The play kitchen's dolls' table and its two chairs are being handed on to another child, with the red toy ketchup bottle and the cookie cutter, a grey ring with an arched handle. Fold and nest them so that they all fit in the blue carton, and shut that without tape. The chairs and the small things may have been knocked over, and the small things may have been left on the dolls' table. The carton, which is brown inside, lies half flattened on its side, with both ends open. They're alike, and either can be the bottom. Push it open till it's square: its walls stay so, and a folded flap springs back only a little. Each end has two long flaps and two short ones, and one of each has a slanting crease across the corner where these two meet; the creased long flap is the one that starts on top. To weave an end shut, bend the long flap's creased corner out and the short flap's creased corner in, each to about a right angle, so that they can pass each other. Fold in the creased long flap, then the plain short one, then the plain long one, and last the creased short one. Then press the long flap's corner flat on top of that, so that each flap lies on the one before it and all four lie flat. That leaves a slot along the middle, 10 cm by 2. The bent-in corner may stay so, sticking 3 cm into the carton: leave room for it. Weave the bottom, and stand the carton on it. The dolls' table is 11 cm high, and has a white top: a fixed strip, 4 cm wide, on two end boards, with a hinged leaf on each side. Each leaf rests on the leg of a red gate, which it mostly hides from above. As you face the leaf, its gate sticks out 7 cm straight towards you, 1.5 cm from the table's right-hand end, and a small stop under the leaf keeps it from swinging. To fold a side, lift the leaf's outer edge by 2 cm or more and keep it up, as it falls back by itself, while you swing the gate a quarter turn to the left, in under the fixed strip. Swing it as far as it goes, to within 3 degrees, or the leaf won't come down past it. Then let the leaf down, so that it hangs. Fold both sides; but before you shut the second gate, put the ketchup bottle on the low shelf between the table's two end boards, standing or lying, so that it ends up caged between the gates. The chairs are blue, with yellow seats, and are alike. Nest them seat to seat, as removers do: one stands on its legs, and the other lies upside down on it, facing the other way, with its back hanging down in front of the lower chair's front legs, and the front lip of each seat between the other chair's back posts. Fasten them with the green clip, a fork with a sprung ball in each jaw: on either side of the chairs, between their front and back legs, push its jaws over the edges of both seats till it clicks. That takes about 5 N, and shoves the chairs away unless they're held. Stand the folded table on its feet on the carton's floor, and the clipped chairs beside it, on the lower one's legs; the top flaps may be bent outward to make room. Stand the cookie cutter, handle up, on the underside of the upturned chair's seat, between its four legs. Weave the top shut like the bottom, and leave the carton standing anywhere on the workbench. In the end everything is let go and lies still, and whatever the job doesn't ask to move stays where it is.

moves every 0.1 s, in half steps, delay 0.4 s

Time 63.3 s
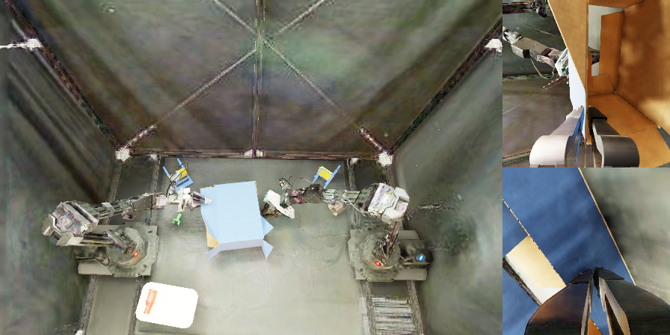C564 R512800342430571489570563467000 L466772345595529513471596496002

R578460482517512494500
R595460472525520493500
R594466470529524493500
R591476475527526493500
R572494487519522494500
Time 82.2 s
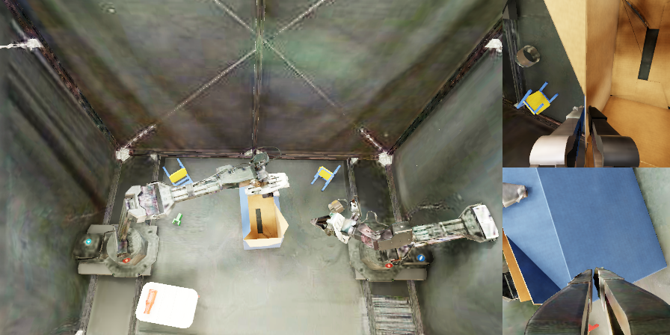C564 R556763326427553543548585477000 L526765350541591510410542491002

L500500498498500500537
L502494498498498498517
L502494500500500498505
L502496500
L502494500
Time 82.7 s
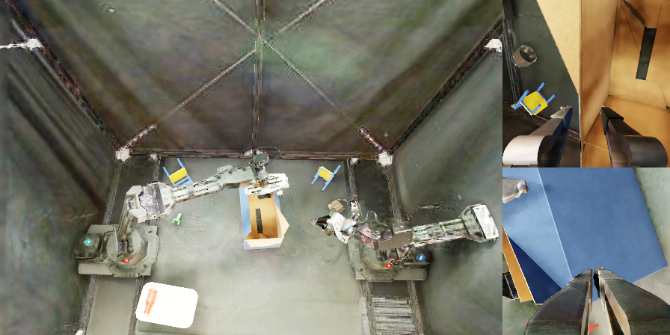C564 R556763326427553543548585477000 L525766350539591510409540491038

L502494500
L490472497
L481452494
L469434489502500504500
L463424486503500506500
L464442478508504519500
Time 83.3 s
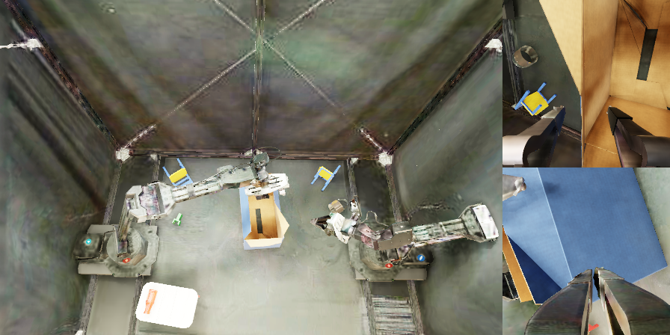C564 R556763326427553543548585477000 L525766350540591509409540491049

L465462468511506529500
L464474464515506534500
L464490464514506538500
L461494472516502540500
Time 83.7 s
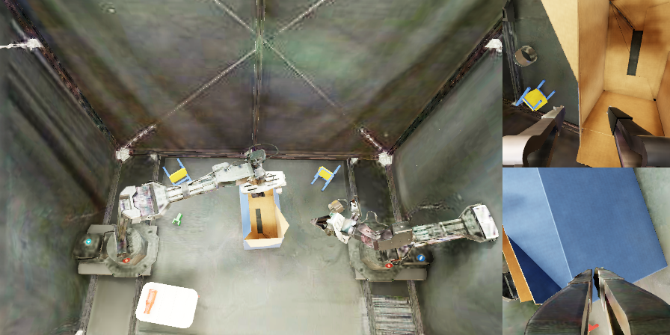C564 R556763326427553543548585477000 L520757348535593510407536491049

L458498475516500540500
L458500477518498538500
L458502477520496538500
L460506478520494534500
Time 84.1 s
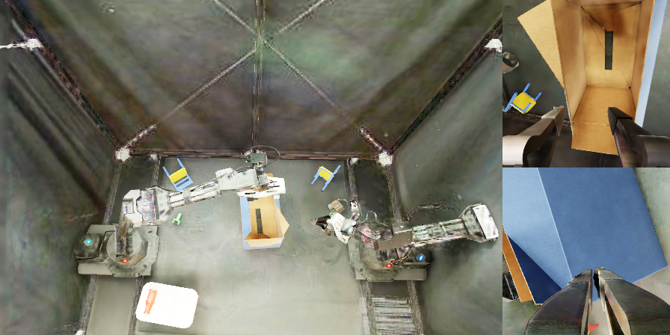C564 R556763326427553543548585477000 L514752342517597517402518498049

L464508482519494530500
L469508485516494524500
L481506492510494515500
L485506492509496513500
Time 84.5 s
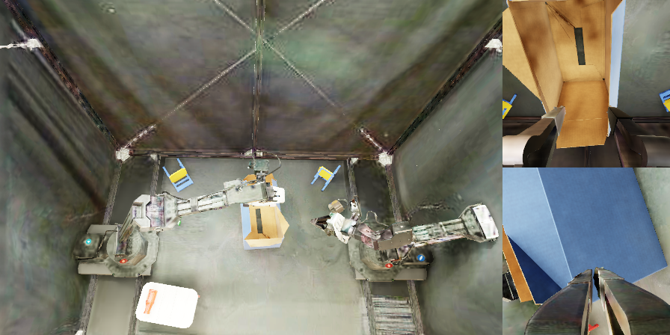C564 R556763326427553543548585477000 L507751338496596527400496498049

L485506494509496513500
L483506492511494513500
L483506488511494513500
L483506490511494513500
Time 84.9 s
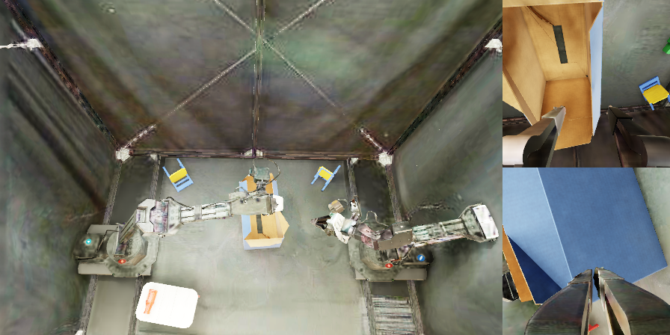C564 R556763326427553543548585477000 L503751335484592534401484496049

L485506490509496513500
L490504495505496509500
L494504499504498504500
L496504502
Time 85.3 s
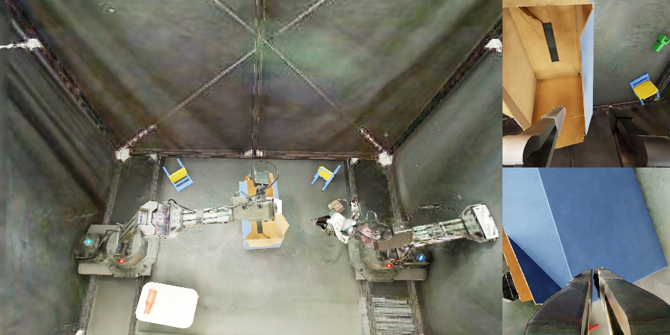C564 R556763326427553543548585477000 L500751333477589539403478493049

L496504502
L496504500
L496504502
L496506502
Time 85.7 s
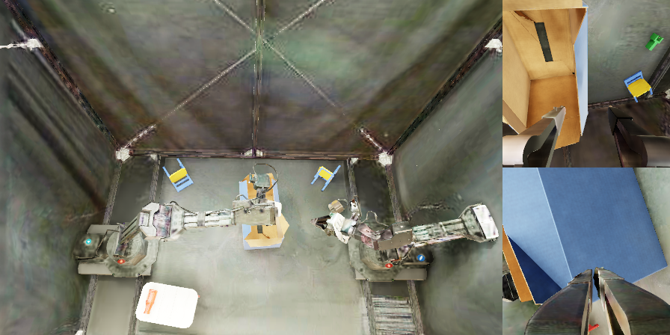C564 R556763326427553543548585477000 L499752332474588540404475491049

L496504500
L498504498
hold
hold
hold
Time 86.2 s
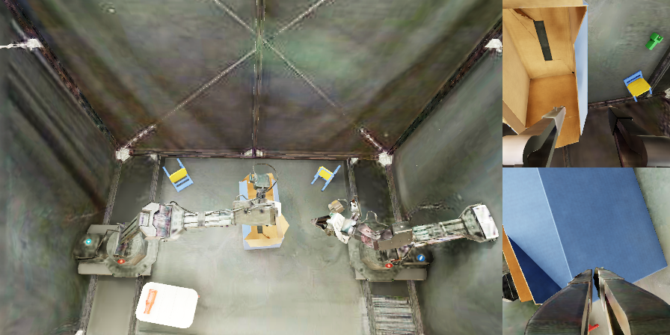C564 R556763326427553543548585477000 L499752332473587541404475491049

L495518510500498502500
L490532517
L493526513
L492518517498500500500
L490512519
L490512519
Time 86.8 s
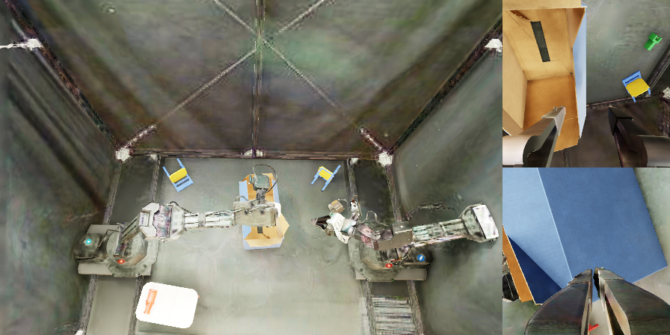C564 R556763326427553543548585477000 L498754332471586541404473490049

L492502515
L493500513
L493498511
L495500512499498494500
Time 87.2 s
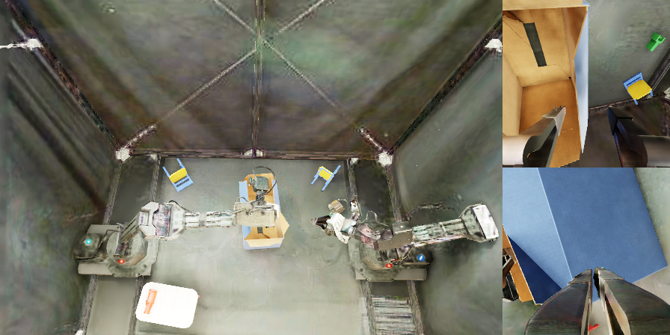C564 R556763326427553543548585477000 L497760334469586541405470491049

L495500514
L494500515
L495500514
L495496510
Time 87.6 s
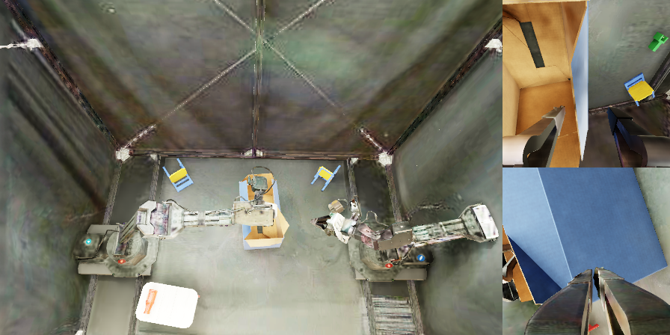C564 R556763326427553543548585477000 L496763336470586541405470491049

L497488508
L497486506
L497488506
L497486506
